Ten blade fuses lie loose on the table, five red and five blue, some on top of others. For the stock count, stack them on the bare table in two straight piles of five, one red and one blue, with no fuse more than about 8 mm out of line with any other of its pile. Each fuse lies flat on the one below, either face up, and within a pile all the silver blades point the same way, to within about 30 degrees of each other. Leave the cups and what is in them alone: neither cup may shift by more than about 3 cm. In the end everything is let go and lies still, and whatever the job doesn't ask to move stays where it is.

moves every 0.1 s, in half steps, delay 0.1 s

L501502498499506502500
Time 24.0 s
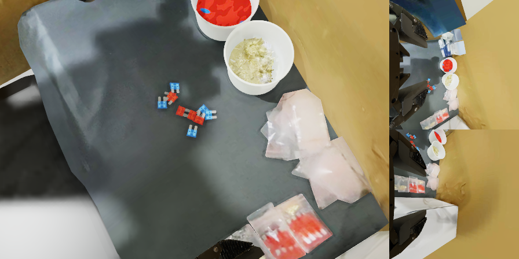C576 R526676257568556547557500418082e414608185 L472676355556581518533498406083e367628321

L505502496499512502500
L510508495499528506500
L511514490499540509500
L518520490502556513500e515472671
L522528483502570515500e534446704
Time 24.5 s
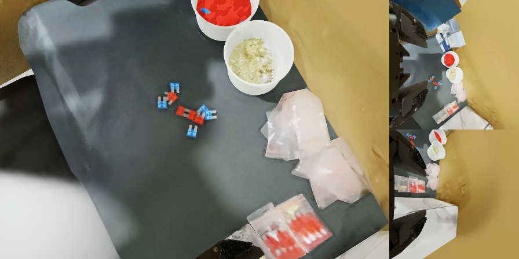C576 R526676257568556547557500418082e414608185 L474679352554584503510497401083e369626338

L525538490507578519500
L526548481509584520500
L526556481514586520500
L526562485518584520500
L530566478520588517500e639468560
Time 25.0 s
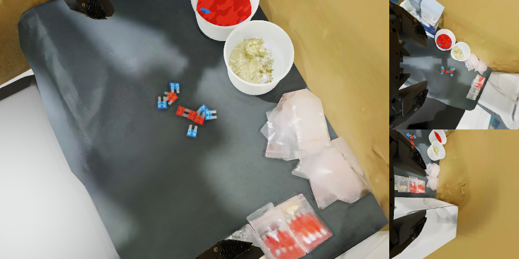C576 R526676257568556547557500418082e414608185 L480689346532592476445498416083e388611379

L533572480523596516500e641480538
L531576484527600514500e638490517
L531578484530598512500e630500498
L530574486529578506500
L530570481524560503500
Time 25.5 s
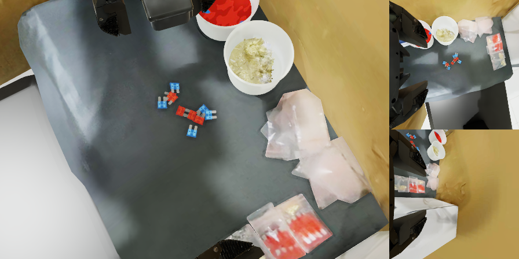C576 R526676257568556547557500418082e414608185 L487706340504598481403499477083e417609385

L526566481521544501500
L523564481519532500500
L517554487516516501500
L515544488512506500500
L510528492507502500500
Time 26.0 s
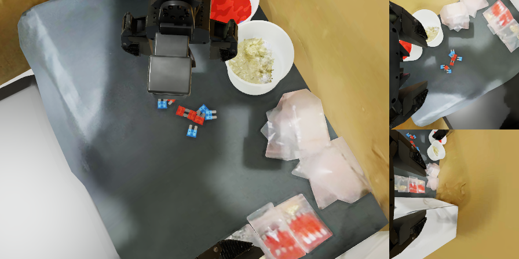C576 R526676257568556547557500418082e414608185 L493721336500600497400500507083e433614377

L501520494504500500500
L500510500
L500506500
hold
hold
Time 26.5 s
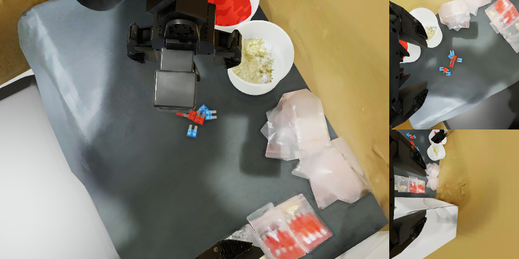C576 R526676257568556547557500418082e414608185 L494725335500600500400500507083e436616373

hold
hold
L500512477500506500460
L504524455500510500460
L508540423500514500460
L509552409500516500460
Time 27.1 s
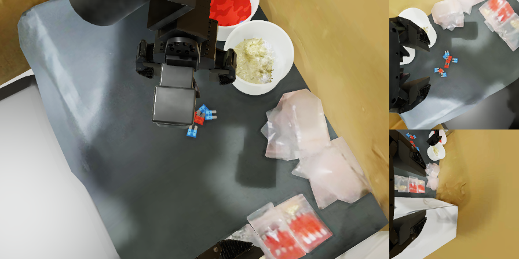C576 R526676257568556547557500418082e414608185 L495728329500600500401500511057e438618369

L506546414499514502473
L502536436501510503483
L503530472500506500492
L500528488
L497518505
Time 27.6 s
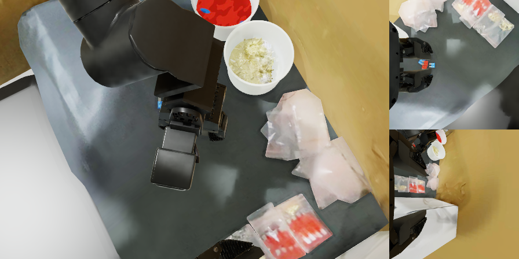C576 R526676257568556547557500418082e414608185 L497738314500600500402500521023e444623356

L498506499
hold
hold
hold
L498508499
L497516498
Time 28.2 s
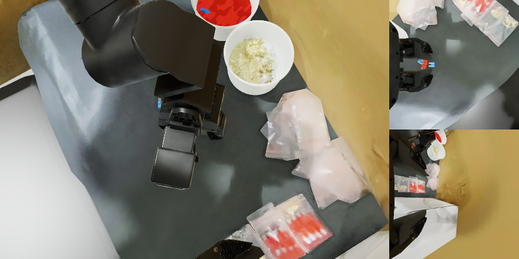C576 R526676257568556547557500418082e414608185 L497739314500600500402500520023e444624355

L497518498
L497516498
L498510499
L498504499
L498502499502500501487
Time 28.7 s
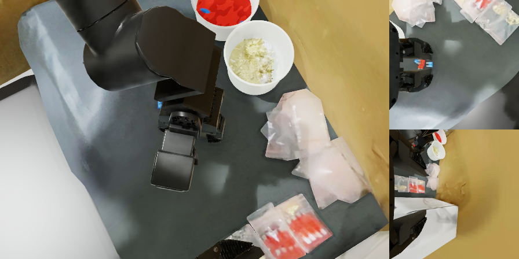C576 R526676257568556547557500418082e414608185 L497743314500600500402500520023e444625353

L498502499502500501487
L499502502500500500490
hold
hold
hold
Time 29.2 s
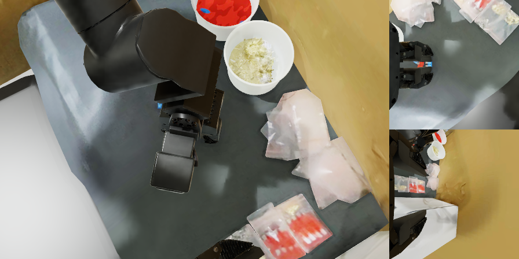C576 R526676257568556547557500418082e414608185 L497743313500600500402500521013e444625353

hold
L499492502
L499482502
L487470494500474500500
L480462487501448498500
L453472473497418501500
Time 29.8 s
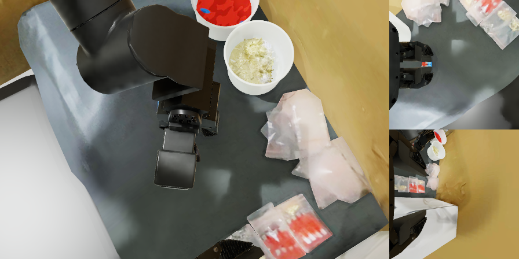C576 R526676257568556547557500418082e414608185 L495739315500600502400500507013e442626353

L440484468496398500500
L442494469494410501500
L452498468494430501500
L478510479496462500500
L492520483496488500500
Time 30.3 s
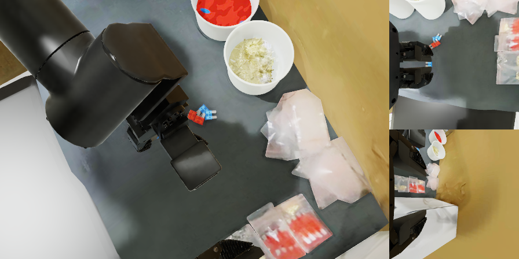C576 R526676257568556547557500418082e414608185 L483737311500600501419501441013e428635344

L501514494
L503504495
L504498493
L506498494
L505498496
L505498496
L504498498
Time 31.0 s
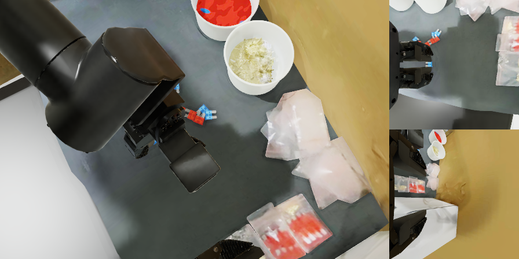C576 R526676257568556547557500418082e414608185 L483739310500600500421500439013e426637341

L502498497
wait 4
L501508498
L502516497499502502500
L498520499
L498518503
L500510504
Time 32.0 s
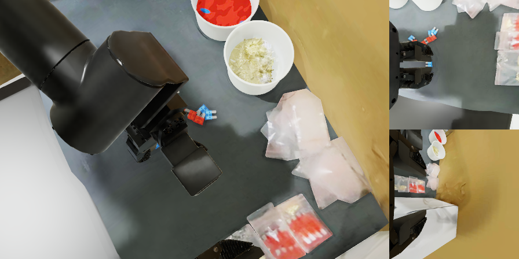C576 R526676257568556547557500418082e414608185 L483741309500600499420499440013e427637340

L498506503
L497504501502500501510
L497504501502500501510
L496502502500500500509
L497502505
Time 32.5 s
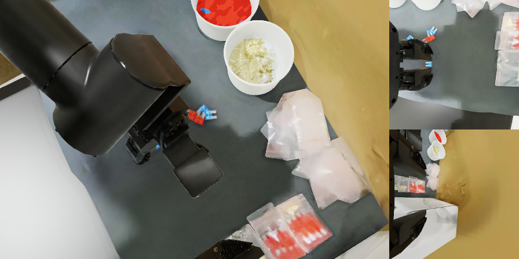C576 R526676257568556547557500418082e414608185 L484742309500600500420499440020e427637339

hold
hold
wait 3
L500492500
L500484500
L506472525501518498500
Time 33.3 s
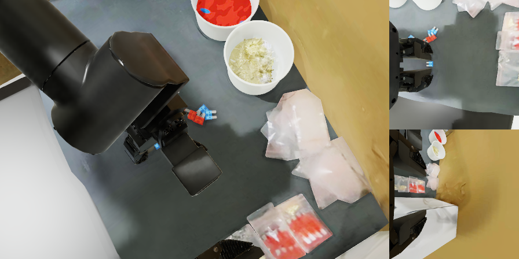C576 R526676257568556547557500418082e414608185 L483742309500600499420499439023e427636341

L515466552503538499500
L530474593504560498500
L538482610502576497500
L529492609504566498500
L525496586506552499500
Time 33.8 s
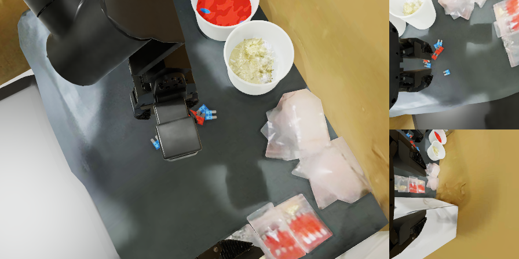C576 R526676257568556547557500418082e414608185 L487736325500600498402499480023e431628360

L513510543503528499500
L505520522503508499500
L497516505
L497508498
hold
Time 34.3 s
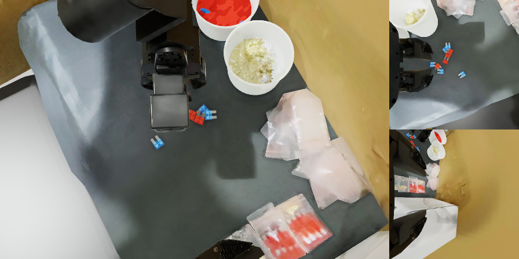C576 R526676257568556547557500418082e414608185 L490739333500600500400500497023e433623366

hold
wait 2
L499508502
L499516502
L499518502
L499516502
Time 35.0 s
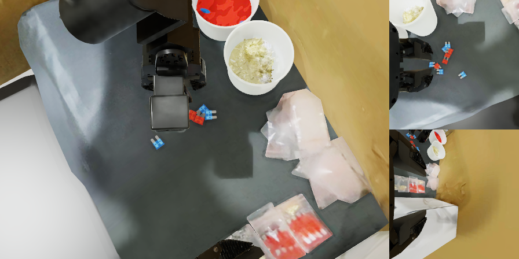C576 R526676257568556547557500418082e414608185 L490741333500600500400500497023e434624365

L500510500
L500504500
L500502500500500500486
L500502500500500500486
L500500500500500500490
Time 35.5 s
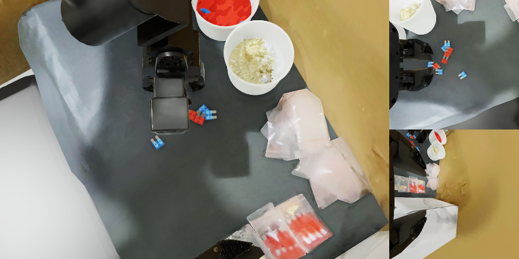C576 R526676257568556547557500418082e414608185 L490743333500600500400500497017e434624364

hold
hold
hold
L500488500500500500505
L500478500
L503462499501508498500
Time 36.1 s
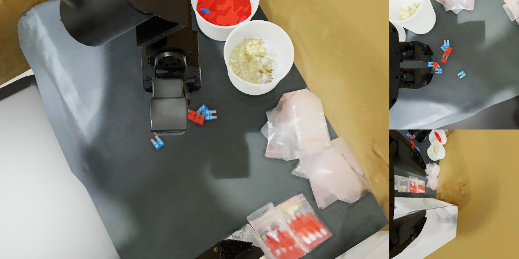C576 R526676257568556547557500418082e414608185 L489741332500600500400500497014e434624364

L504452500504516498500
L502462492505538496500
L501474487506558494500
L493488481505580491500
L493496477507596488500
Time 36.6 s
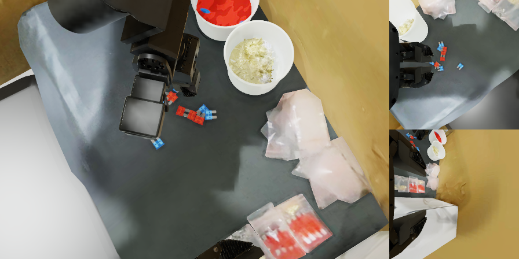C576 R526676257568556547557500418082e414608185 L489733329503600502405503530010e435619370

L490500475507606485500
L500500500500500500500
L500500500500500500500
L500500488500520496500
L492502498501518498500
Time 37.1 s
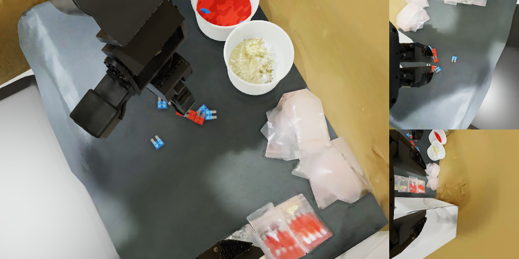C576 R526676257568556547557500418082e414608185 L488734325510599501425507566009e438614373

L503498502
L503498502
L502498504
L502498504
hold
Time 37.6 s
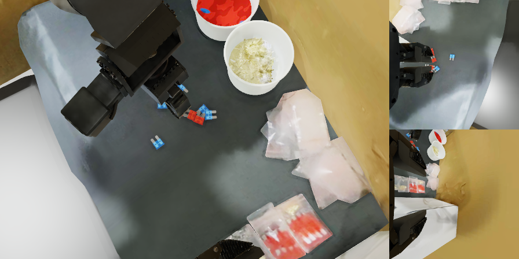C576 R526676257568556547557500418082e414608185 L488734324511599500428508569009e439614373

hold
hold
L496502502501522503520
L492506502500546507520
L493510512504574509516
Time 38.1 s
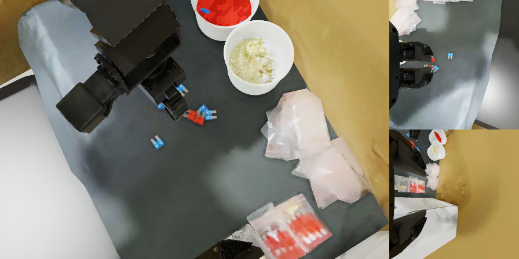C576 R526676257568556547557500418082e414608185 L486734324509600499436507577017e441612373

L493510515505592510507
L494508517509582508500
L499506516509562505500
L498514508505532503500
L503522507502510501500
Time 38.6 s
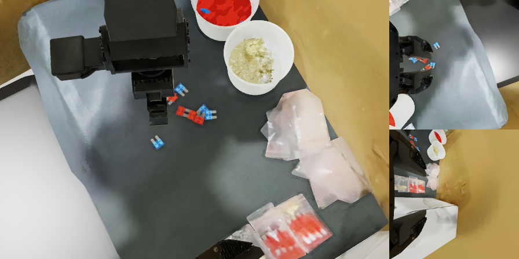C576 R526676257568556547557500418082e414608185 L484736325501600500494500600028e454606369

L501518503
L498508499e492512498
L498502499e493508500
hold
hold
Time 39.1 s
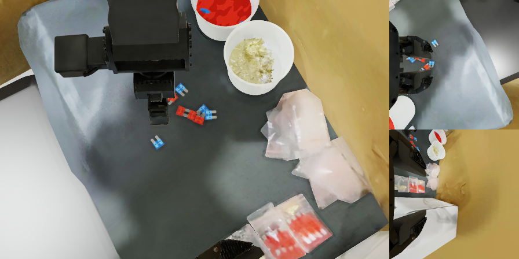C576 R526676257568556547557500418082e414608185 L484738326500600500497500600028e454607367

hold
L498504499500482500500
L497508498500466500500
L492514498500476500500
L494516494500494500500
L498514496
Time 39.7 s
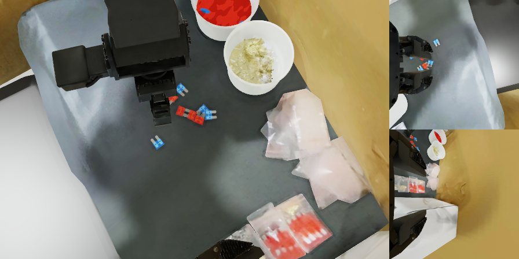C576 R526676257568556547557500418082e414608185 L484740326500600500482500598028e451609368

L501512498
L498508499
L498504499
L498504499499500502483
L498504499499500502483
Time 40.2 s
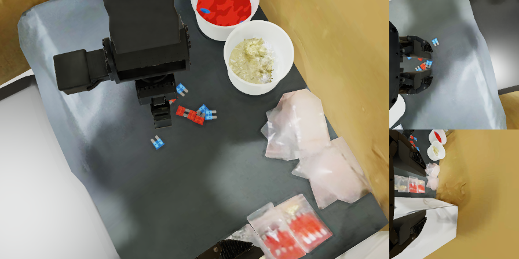C576 R526676257568556547557500418082e414608185 L484742326500600500482500598027e452611366

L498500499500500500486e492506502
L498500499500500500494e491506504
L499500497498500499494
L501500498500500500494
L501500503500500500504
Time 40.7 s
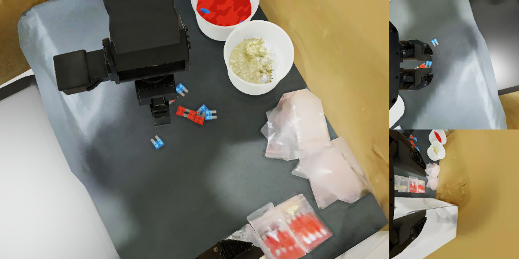C576 R526676257568556547557500418082e414608185 L484743326500600500482500598018e451611367

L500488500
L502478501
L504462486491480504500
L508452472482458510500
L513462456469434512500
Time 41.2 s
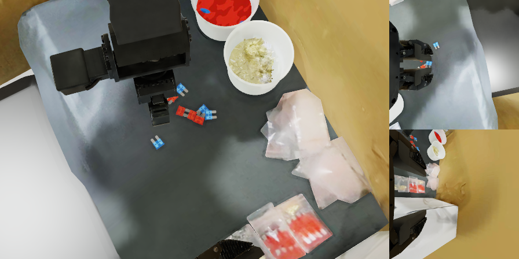C576 R526676257568556547557500418082e414608185 L483738324497600496473503596018e448610370

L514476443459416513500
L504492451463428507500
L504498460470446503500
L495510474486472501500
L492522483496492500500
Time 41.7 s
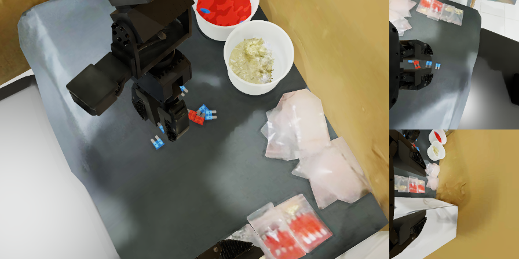C576 R526676257568556547557500418082e414608185 L485734313501594467426523563018e438613374

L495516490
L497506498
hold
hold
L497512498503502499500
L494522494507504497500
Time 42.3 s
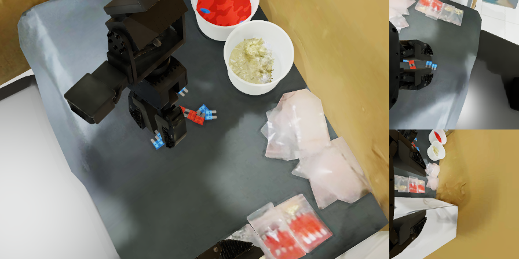C576 R526676257568556547557500418082e414608185 L484736311502594466425524562018e437615373

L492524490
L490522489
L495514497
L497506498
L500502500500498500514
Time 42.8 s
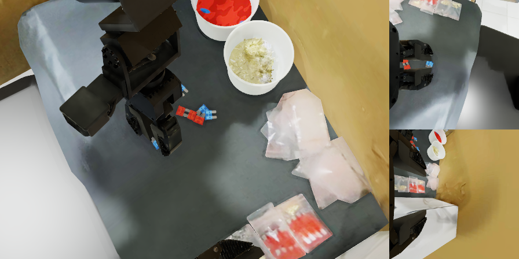C576 R526676257568556547557500418082e414608185 L483741309503595468426523564018e438618370

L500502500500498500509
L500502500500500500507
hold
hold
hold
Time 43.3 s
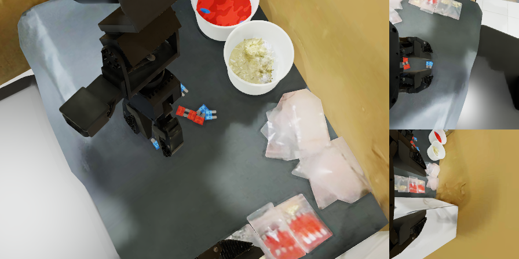C576 R526676257568556547557500418082e414608185 L483741309503595468426523563026e437618370

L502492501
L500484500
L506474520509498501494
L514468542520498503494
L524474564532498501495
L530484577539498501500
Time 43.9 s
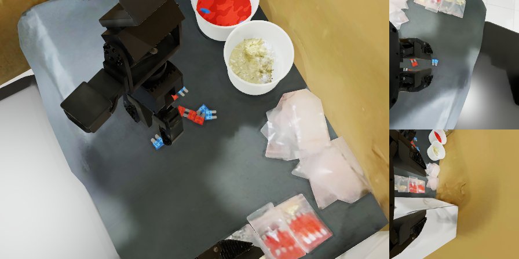C576 R526676257568556547557500418082e414608185 L483737315501598478425515564022e437616372

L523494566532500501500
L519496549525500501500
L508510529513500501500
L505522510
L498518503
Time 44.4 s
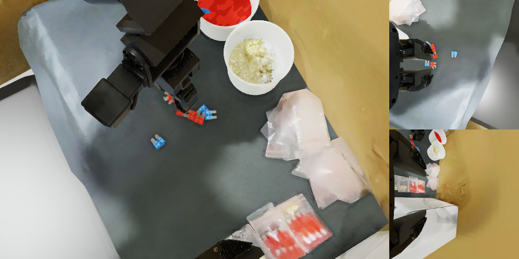C576 R526676257568556547557500418082e414608185 L488736328500600500424501565021e441614371

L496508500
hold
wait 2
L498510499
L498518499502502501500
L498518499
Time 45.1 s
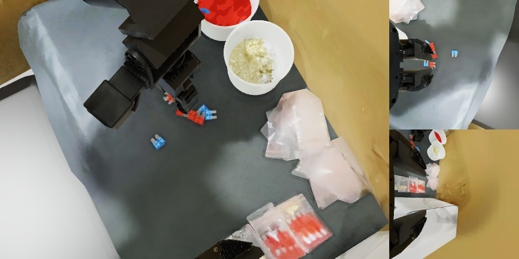C576 R526676257568556547557500418082e414608185 L488739328500600500425500566021e442615370

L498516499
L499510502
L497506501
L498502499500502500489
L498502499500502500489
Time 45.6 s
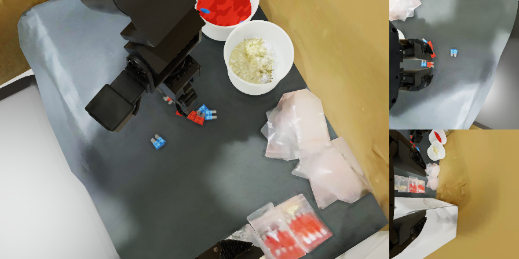C576 R526676257568556547557500418082e414608185 L488742328500600500425500566019e442617368

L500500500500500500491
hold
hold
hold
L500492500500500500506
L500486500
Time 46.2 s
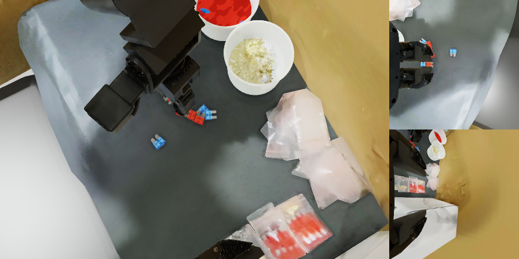C576 R526676257568556547557500418082e414608185 L488742328500600500425499567013e443616368

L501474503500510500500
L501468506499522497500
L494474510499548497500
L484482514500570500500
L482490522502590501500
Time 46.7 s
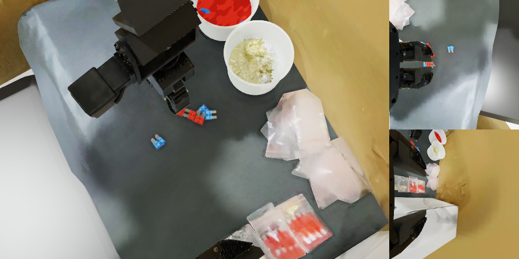C576 R526676257568556547557500418082e414608185 L486736328500600499444501583013e444611372

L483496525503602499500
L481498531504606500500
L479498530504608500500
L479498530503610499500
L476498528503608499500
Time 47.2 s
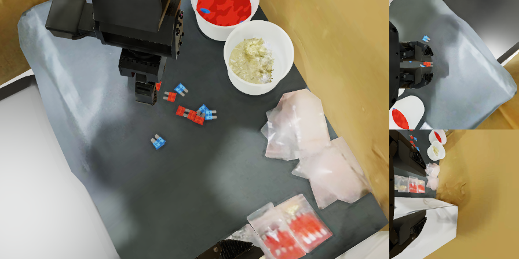C576 R526676257568556547557500418082e414608185 L481736332500600499532501595013e456601370

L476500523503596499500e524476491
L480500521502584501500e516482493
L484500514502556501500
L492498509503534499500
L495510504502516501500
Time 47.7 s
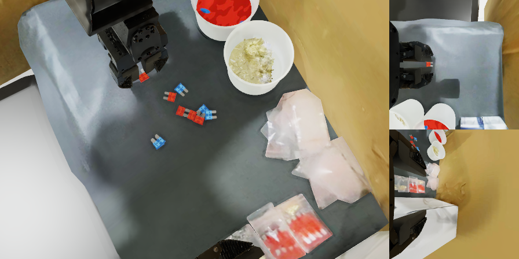C576 R526676257568556547557500418082e414608185 L476736336500600500586500551013e462596368

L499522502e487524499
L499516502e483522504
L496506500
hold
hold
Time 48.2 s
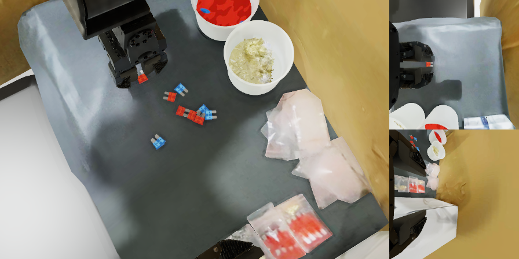C576 R526676257568556547557500418082e414608185 L476739336500600500588500547013e461599367

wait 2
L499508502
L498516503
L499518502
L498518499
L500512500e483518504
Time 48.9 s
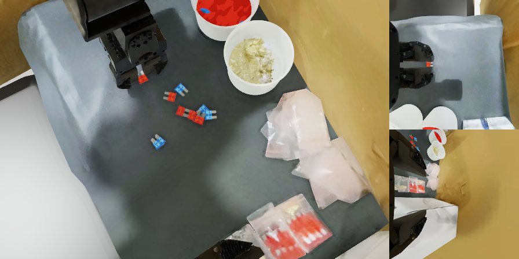C576 R526676257568556547557500418082e414608185 L476741337500600501588500547013e460600367

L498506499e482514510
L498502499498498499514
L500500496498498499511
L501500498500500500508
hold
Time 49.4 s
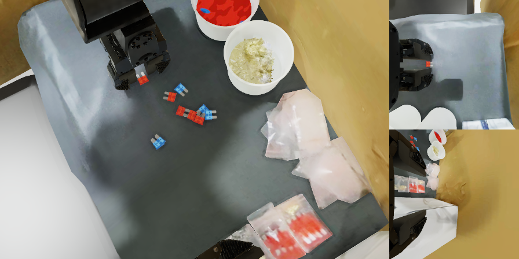C576 R526676257568556547557500418082e414608185 L476742337500600501588500547021e458603367

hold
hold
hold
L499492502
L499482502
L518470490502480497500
